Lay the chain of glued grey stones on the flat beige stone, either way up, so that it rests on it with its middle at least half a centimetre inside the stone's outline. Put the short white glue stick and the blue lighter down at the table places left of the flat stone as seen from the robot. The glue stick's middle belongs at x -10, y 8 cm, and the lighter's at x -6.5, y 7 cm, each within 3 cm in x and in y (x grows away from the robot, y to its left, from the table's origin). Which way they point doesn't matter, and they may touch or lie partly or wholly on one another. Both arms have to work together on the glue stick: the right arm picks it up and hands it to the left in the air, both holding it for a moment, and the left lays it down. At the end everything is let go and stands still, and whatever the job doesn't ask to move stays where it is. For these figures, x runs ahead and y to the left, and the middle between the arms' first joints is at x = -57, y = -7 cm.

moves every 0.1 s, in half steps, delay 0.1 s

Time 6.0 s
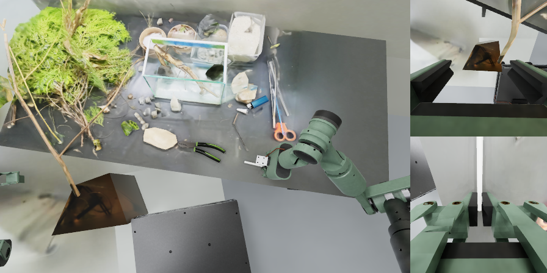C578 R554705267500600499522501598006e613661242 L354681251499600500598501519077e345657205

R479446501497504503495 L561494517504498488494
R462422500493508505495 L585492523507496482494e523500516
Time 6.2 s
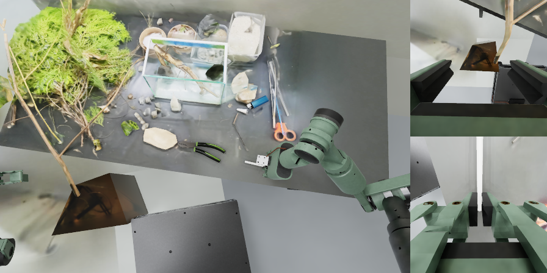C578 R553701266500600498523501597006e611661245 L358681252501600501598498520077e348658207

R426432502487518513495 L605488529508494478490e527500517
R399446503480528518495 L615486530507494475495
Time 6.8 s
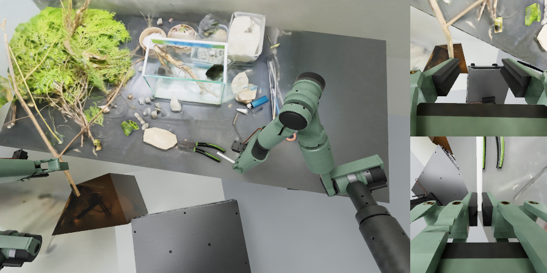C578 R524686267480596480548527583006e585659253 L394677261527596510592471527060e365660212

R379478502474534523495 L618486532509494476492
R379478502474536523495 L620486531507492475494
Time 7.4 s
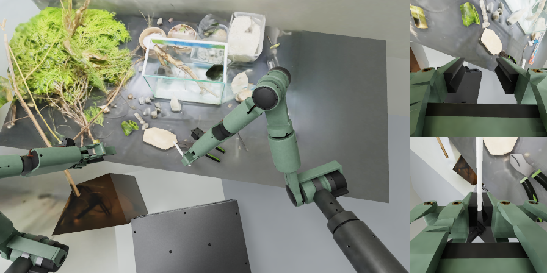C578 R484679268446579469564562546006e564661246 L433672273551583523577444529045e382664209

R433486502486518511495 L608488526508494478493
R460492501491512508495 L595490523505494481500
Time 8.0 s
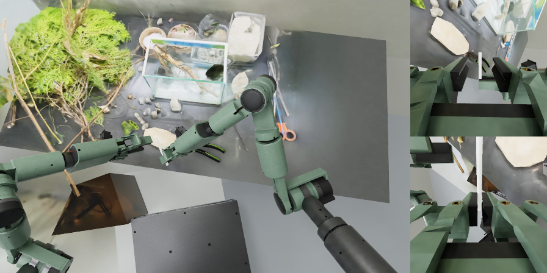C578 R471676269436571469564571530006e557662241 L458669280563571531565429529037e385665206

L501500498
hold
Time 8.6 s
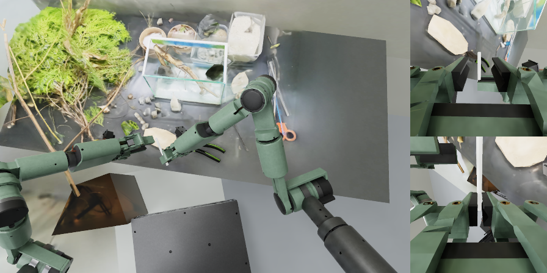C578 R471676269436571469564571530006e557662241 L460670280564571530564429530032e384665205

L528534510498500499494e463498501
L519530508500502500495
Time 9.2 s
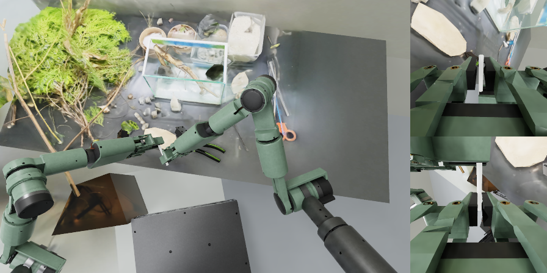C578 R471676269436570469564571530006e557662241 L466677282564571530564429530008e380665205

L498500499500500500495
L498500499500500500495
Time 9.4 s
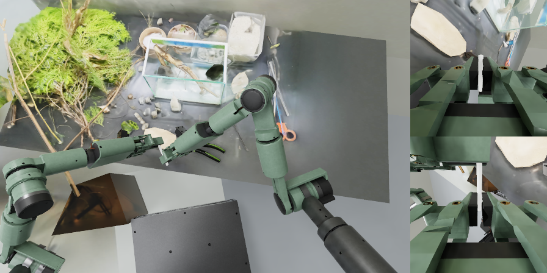C578 R471676269436570470564571530006e557662241 L466677282565570530564429530006e379665205

L500500500500500500495
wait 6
R500500500500500500521
R500500500500500500521
R500500500500500500518
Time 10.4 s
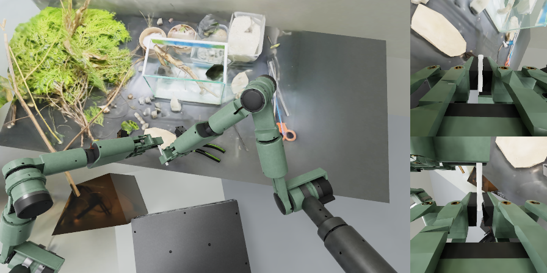C578 R471676269436570470563571530007e557662241 L466677282565570530564429530006e379665205

hold
hold
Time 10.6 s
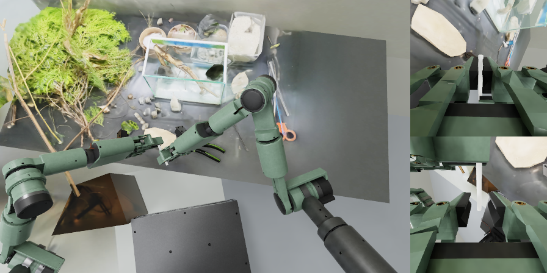C578 R471676269436570470563571530026e557662241 L466677282564570530564429530006e379665205

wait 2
R509490505
R519480508
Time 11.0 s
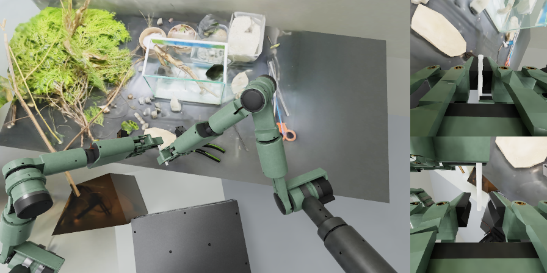C578 R471676269436570470564571530026e557661242 L466677282564570530564429530006e379665205

R551480523510486500500 L488504498495494503495
R576482536520472501500 L478508498491488508495e472488518
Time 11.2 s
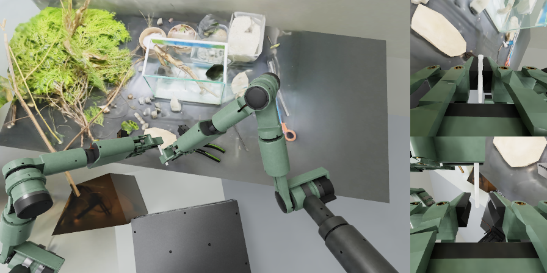C578 R475674270437571469563571533026e559661244 L465677282564571530564430531006e379665206

R596496547527462502500 L454514499485478516495e470478530
R609512556533452501500 L428520500475468524495
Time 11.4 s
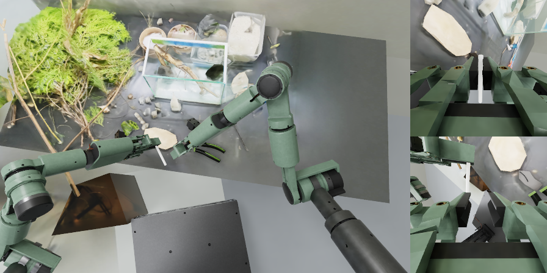C578 R484673275440573468557567547026e564658250 L462679282559575530564434539006e377663208

R612516558536450501500 L415524500469462529495
R611516554534448502500 L406528498466458532495
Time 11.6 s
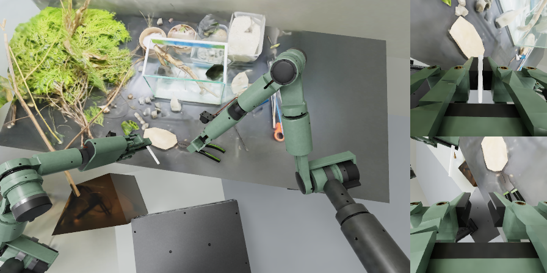C578 R493674279444576467549563561026e570656254 L456680281551581529564442550006e376662211

R614518557534450502500 L403528496466456532495
R611516557536450501500 L403526496466456532495e505460551
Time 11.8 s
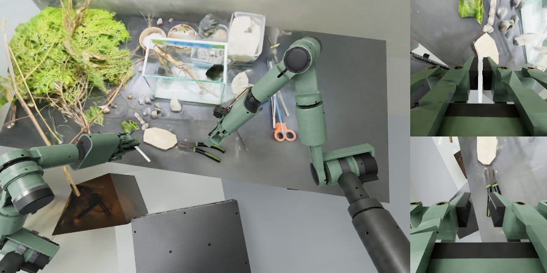C578 R507676286452581467529551581026e581652261 L443685281532592524559461571006e378657217

R607520562533452501500 L407528497466458532495e502458548
R602524568532454503500 L412528497468458530495
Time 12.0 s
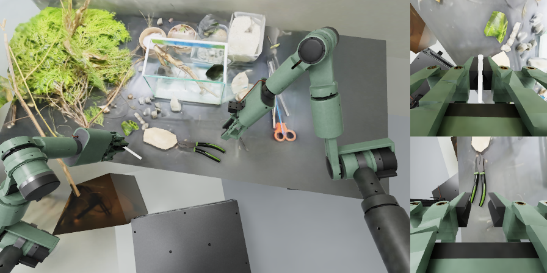C578 R516678290456584469516542589026e587649264 L435687281521596518551473582006e379654220

R597526574530458501508 L434544498474468523495
R592530578528460500508 L456558497483480514495
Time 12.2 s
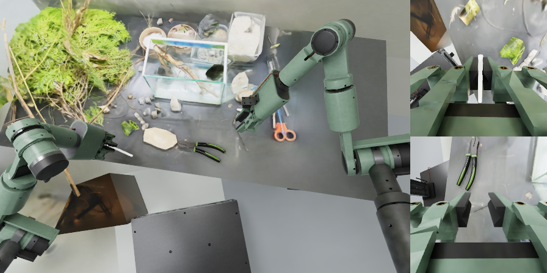C578 R528680297461587471497531595026e595646266 L425691280507599507539490591006e380650225

R584534584526464500513 L477556499492490506495
R580534589523466501509 L494552501e483508489
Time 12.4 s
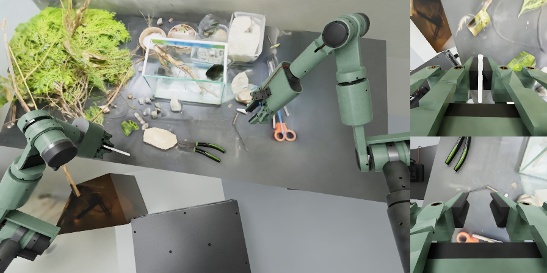C578 R539685308466591476478517596033e603641269 L420698280501600501531499595006e380650225

R572532582523470501512 L500538497e482504493
R563530575520474501508 L498522499
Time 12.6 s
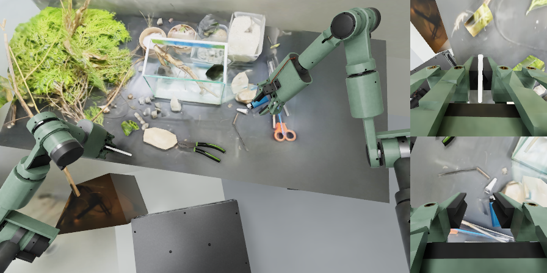C578 R548689317468592479465509593040e607638271 L419703280501600500531499595006e378651224

R543522551513482500507 L500508500
R526512532506492499500
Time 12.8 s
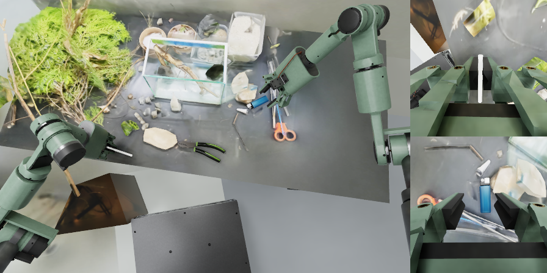C578 R554692324470594483457503590046e609635272 L419704280501600500531499595006e377651224

R511504514e493498502 L500500500500500500515
R502500504e493504499 L500500500500500500515
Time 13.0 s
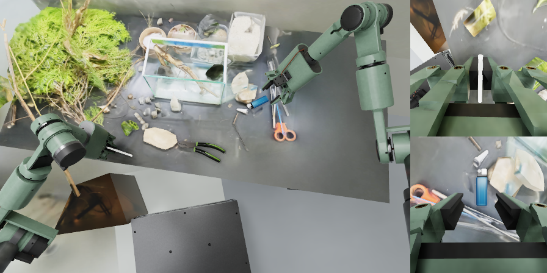C578 R556693328470594484454501589047e609634273 L419705280501600500531500595006e377651224

L500500500500500500513
hold
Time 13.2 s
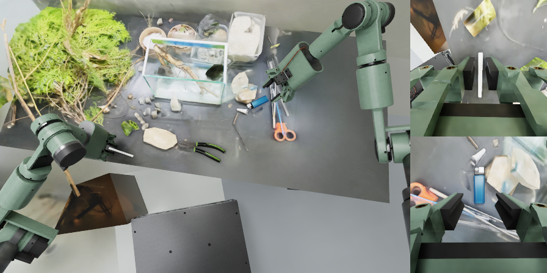C578 R556692328470594485454500589047e608634273 L419705280501600500531500595018e377651224

hold
hold
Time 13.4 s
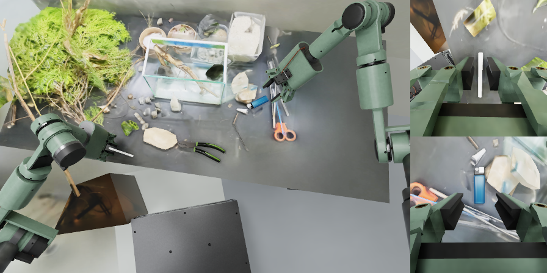C578 R556692328470594485454500589047e608634273 L419705280501600500531500595019e377651224

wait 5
R498508499501500498500 L500486500
R498518499504500495500 L500470500
R497530497505498491489 L516444515503518505500
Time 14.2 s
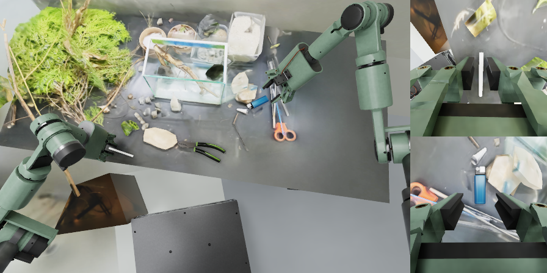C578 R556693328471594485454500589047e608635272 L419703280500600500531500595019e378651224

R495538496505498491489 L534424531507534511500
R495534496504500493489 L563454559508546512511
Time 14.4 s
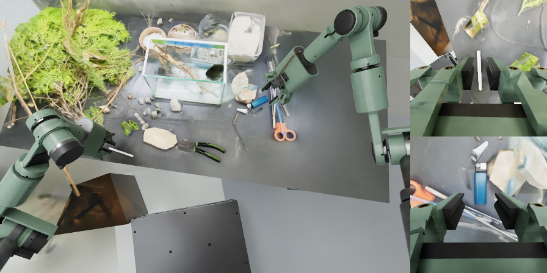C578 R556696328473595486454500589045e608636272 L419699281498600501536500593019e378648227

R495528496 L582492583510554513511
R496522499 L582502586510548513515
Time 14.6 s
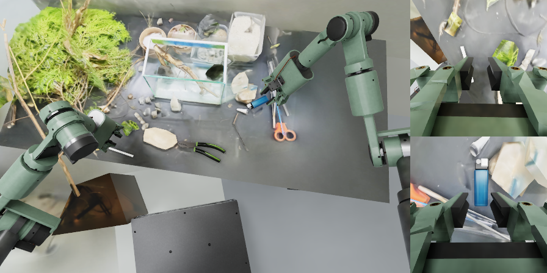C578 R555700327476596487453500589033e607638271 L428693289493600506557499582025e385640234

R497518497 L579504577510544510509e562428538
R497514497 L554506554505530507508e540446527
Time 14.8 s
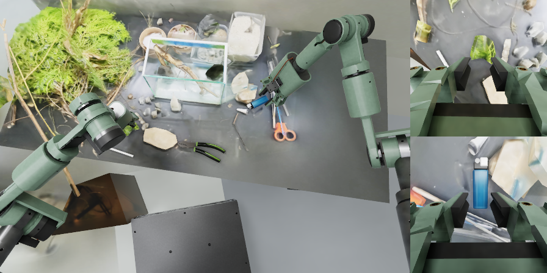C578 R554702327477596488453500588033e607638270 L435694296491599509568500574031e391635237

R498512499 L533502532503518505500
R498506499 L517500514502508501500
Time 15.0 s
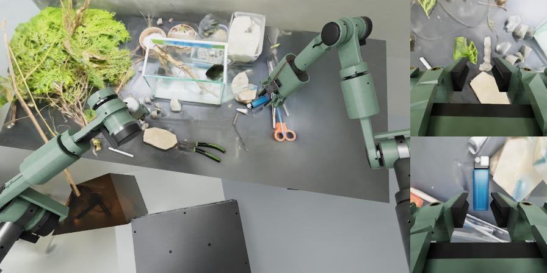C578 R554703327477596488453500588033e606639270 L442694302490599513576500564036e396628240

L506498502
hold
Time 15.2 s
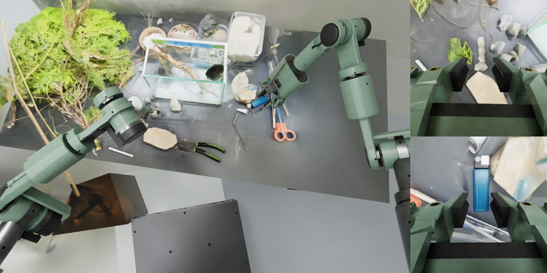C578 R554704327477596488453500588033e606639270 L444694304489598514579500561037e398627241

hold
hold
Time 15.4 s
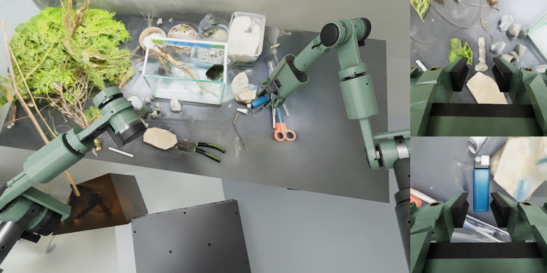C578 R554704327477596488453500588033e606639270 L444694304489598514579500561037e398627241

hold
R500500500501500498467 L495504506
R500500500501500498467 L491510514
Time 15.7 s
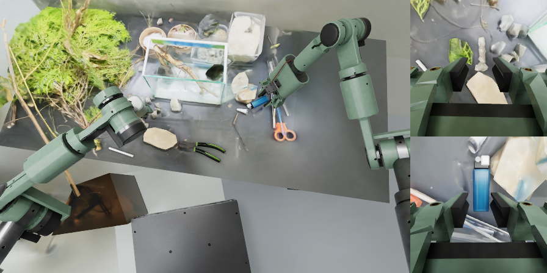C578 R554704327477596488453500589027e606639270 L444695304489598514579500561037e398627241

R500500500500500500480 L487514523497498497490
R500500500500500500481 L483518527495498496490
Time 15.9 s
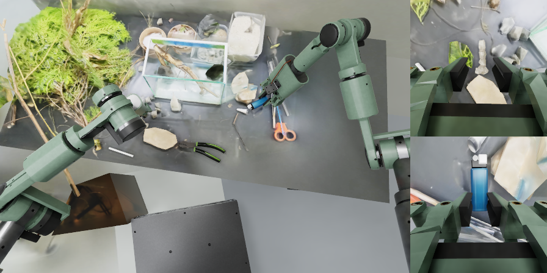C578 R554704327477597488454500589021e606639270 L442696306489599513579500562036e398626241

R500500500500500500481 L484520526495498496488e494478513
L487520523e496478512
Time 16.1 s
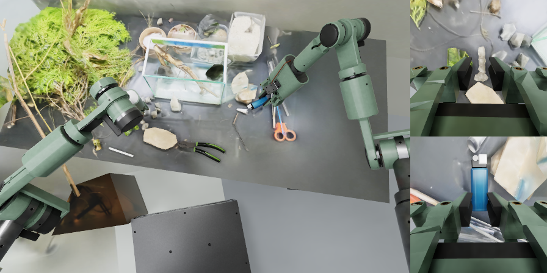C578 R554704327477597488454500589021e606639270 L441698309491599511578500562025e398624242

R501484498 L491516514
R500470497 L498516506
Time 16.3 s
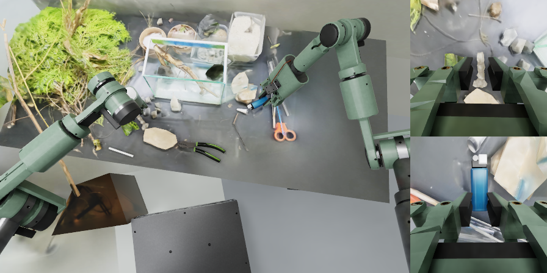C578 R554704327477597488454500589021e606639270 L439700311491599510578500563023e398622243

R504450480 L497516503
R506432464 L497516500
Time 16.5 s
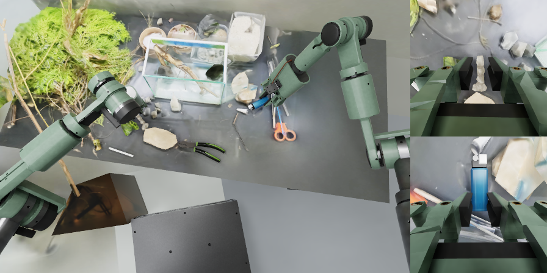C578 R554701325478597488454500589021e607639270 L439702312491599510578500563023e398622243

R507448467 L499514502
R506466474 L499512502e496492505
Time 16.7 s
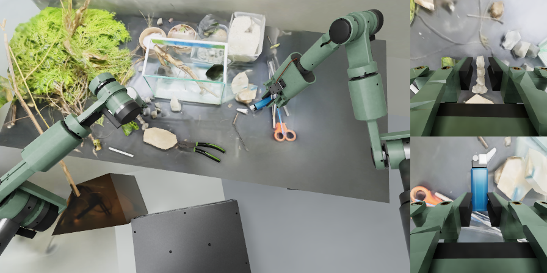C578 R555693322477597488454500589021e609638269 L439703312492599510578500563023e398623243

R503482487 L500508500498500499477e493492505
R501496498 L500502500498500499477
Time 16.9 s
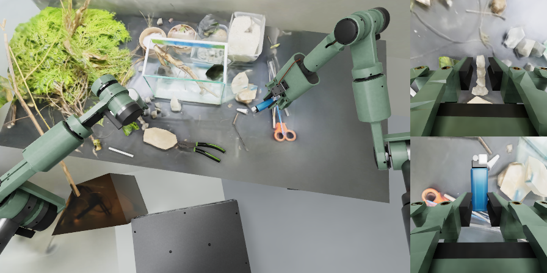C578 R555691320477597488454500589021e610638269 L439705311491599510578500563023e398623243

L502498501500500500489
L500500500500500500490
